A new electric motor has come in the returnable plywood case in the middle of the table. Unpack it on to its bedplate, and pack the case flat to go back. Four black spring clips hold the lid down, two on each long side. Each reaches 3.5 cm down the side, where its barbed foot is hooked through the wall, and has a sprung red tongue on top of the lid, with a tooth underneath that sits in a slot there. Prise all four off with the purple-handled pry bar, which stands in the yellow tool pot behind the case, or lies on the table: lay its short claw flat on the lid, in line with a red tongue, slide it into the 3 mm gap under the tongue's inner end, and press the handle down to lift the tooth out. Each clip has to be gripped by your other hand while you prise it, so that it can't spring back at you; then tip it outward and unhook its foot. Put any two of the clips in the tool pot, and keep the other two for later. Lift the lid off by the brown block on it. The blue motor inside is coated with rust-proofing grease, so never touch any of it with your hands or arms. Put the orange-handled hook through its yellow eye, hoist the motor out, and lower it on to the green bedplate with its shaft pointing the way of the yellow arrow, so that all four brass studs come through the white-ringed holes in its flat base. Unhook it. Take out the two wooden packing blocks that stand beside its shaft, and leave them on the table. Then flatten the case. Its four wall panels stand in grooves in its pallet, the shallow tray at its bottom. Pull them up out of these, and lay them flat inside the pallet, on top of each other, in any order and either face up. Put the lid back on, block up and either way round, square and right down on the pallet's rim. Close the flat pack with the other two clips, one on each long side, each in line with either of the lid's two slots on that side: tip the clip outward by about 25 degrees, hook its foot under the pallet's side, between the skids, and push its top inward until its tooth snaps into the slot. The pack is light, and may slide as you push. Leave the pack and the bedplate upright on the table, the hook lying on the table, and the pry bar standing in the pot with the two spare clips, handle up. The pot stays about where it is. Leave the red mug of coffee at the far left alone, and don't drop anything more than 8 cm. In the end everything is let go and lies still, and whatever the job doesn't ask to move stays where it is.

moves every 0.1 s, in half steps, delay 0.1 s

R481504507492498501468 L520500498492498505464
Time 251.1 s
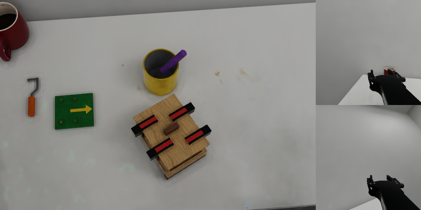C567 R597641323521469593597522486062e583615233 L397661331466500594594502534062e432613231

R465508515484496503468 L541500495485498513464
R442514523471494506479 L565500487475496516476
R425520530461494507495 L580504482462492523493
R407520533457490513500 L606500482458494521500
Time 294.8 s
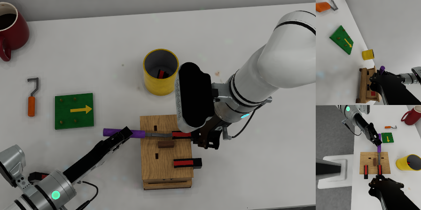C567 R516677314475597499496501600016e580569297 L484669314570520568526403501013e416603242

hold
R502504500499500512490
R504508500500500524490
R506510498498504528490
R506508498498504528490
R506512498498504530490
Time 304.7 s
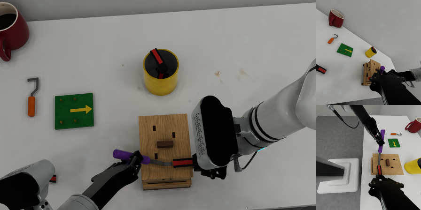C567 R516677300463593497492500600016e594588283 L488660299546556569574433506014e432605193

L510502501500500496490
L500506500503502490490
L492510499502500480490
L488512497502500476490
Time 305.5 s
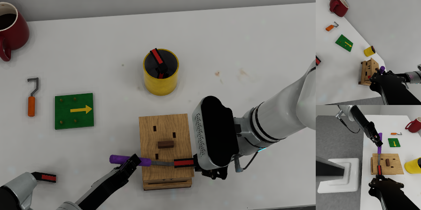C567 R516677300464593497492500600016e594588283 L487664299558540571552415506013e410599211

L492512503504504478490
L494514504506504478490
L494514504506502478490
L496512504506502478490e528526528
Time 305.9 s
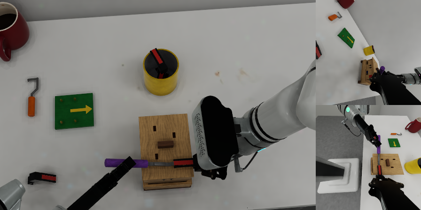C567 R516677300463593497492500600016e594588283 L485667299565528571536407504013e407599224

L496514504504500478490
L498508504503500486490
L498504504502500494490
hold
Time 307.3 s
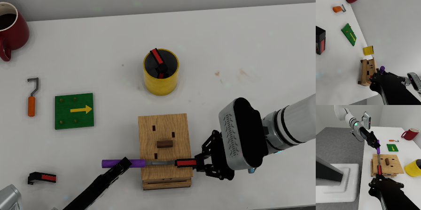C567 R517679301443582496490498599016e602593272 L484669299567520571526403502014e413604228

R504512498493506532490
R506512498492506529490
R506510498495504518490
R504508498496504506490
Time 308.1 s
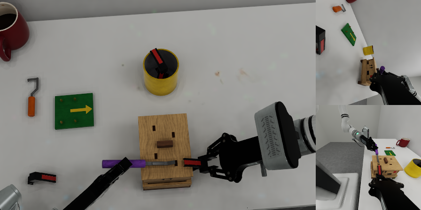C567 R518681300427568495493500600016e602599264 L484669299567520571526403502014e413604228

R530498500
R532492501
R520492500
R506494500
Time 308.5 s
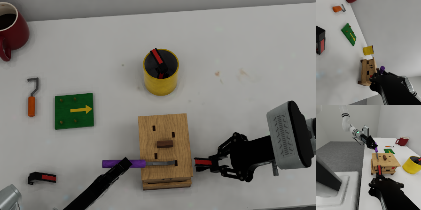C567 R524680301428569495493500600016e604598263 L484669299567520571526403502014e413604228

hold
hold
hold
R520496502 L500482500
R542494503502500498490 L500464500
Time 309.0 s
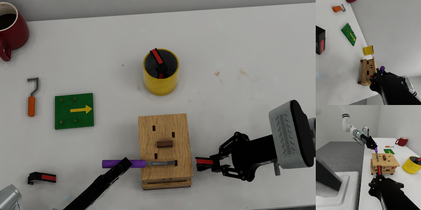C567 R524680301428569495493500600016e605597263 L484668299568520571526403502014e412603227

R564500507511502483490 L494434504
R570500508519502469490 L492416501
R565502509525504458490 L497426534504504522490
R557504513530506452490e541456489 L503452564508506547490
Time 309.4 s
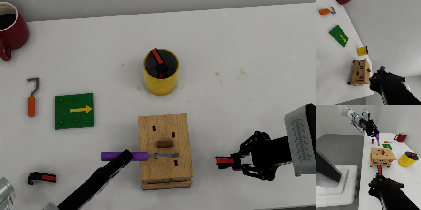C567 R535680302439579502495493600016e611593260 L485655300567521571529404501013e404597224

R549500512530504450490e516478499 L511472585513510559490e508508479
R551502512526506448490 L519492586511514563490e547550484
R549502512518506447490 L523502590509518565490
R545502512512508447490 L527496594511522567490
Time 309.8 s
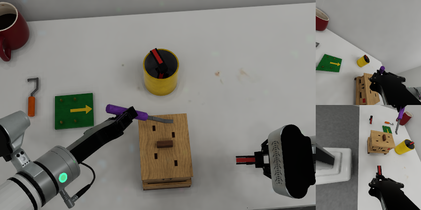C567 R548681304473594520497478598016e613589261 L486650318559543569567427488013e406597224

R541500509504508446490 L532490601511528565490
R538500507496506448490 L534486603511530565490
R537500509490506447490 L528488603509532563490
R540500507486506447490 L528484599507534559490
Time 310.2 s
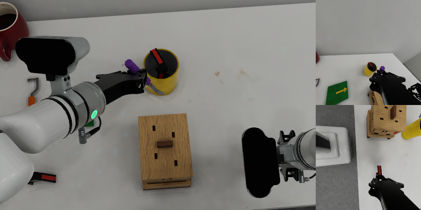C567 R560682306518596520495480598016e595595274 L491651340543567561590471467014e416597252

R536500505482502448490 L518486580504526546490e544416624
R536500503478500450490 L513484559503518532490e541432586
R526514502481500460490 L505490533503510516490
R516526499484500469490 L503492514
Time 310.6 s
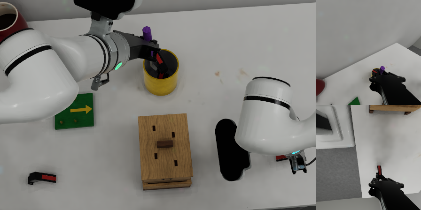C567 R569683307551586507493496600016e575595283 L493649352534575556588495454014e423585272

R502532496491500485490
R492532497
R496518500500498500514
R498504502500498500514
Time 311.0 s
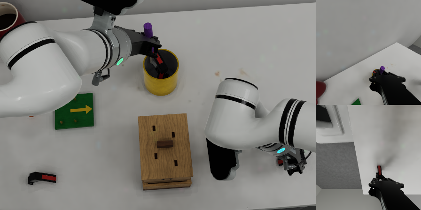C567 R570688307557582504493500600017e566597283 L493649352534575556588495454014e424584273

R498500500500498500511
hold
hold
hold
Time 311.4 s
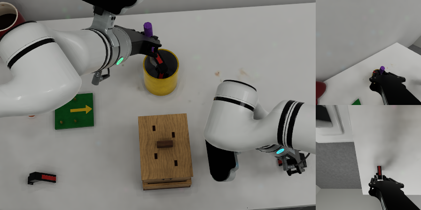C567 R569688307556582504492500600028e566596284 L493649352534575557588495454014e424584273

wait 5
R492482499 L500512504
R484462499 L499526510
R456446504499500512500 L502536504
R435438505498500526500 L502536498
R415448509499500542500 L508528497
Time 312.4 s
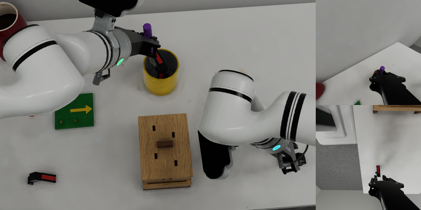C567 R560679306548588503492501600028e569594286 L493654354534575557588495453014e426586273

R409462511498502552500 L514522499
R403470508496502556500 L522512500
R403472506496500556500 L522506500
R399472506497500558500 L522504502
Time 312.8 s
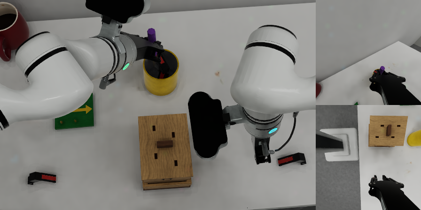C567 R539672307511599500492501600028e578591286 L496657355534575557589495454014e428587273

R401470506495502558500 L522504504
R401470506495502558500 L516502501
R399470506495502558500 L508500499
R399472504496502556500
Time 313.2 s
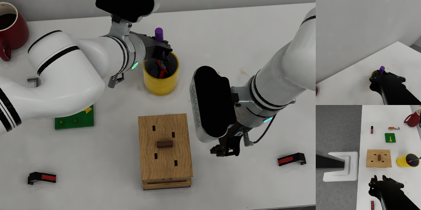C567 R517666308469595497491500600028e586594281 L498657355534575557588495454014e431588274

R399476506496504556500
R434504501495502536500
R470532500497502516500
R490526499498502506500e487520483
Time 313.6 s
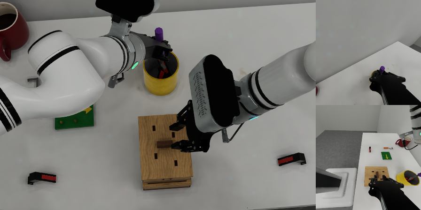C567 R504666309445584496492499600028e587600276 L498657355534575557588495454014e431588274

R494508498e491512489
hold
hold
hold
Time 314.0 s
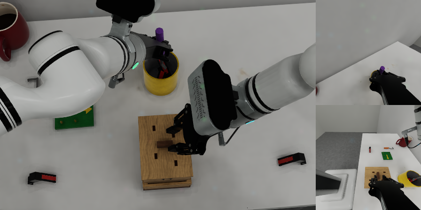C567 R503667309444583496493500600028e586601274 L498657355534575557588495454014e430588274

hold
L485504507502502500490
L473510514502504502490
L467524515
L475532512502502502490
L490540503500502498490
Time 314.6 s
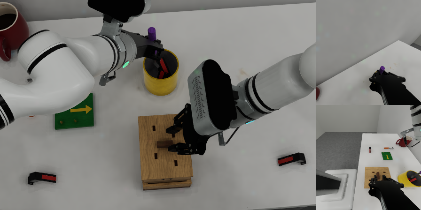C567 R503667309444583496493500600028e586601274 L494661358535575557587497451014e430588273

L496544500496500494490
L500540500493500489490
L500532502491498485490
L498524506491498485490
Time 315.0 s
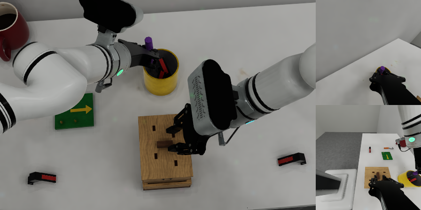C567 R503667309444583496493500600028e586601274 L493669357540575553586490450014e431589273

L500524506493498485490
L500512506495496490515
L502504500496496496515
L500500500500500500512
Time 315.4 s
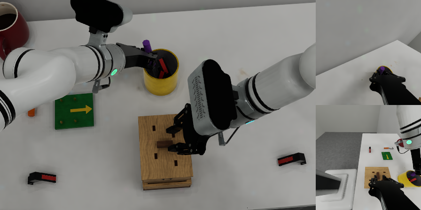C567 R503667309444583496493500600028e586601274 L493672358544574551586482452025e433590273

hold
hold
hold
hold
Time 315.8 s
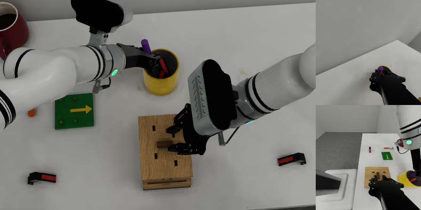C567 R503667309444583496493500600028e585602274 L493672358544574551586483451027e432590272

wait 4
R494512500 L489484489
R486522499 L480468476
R480526498 L442474467504492504500
R478524498 L409490461506482506500
R486514499502498500473 L387512459507476511500
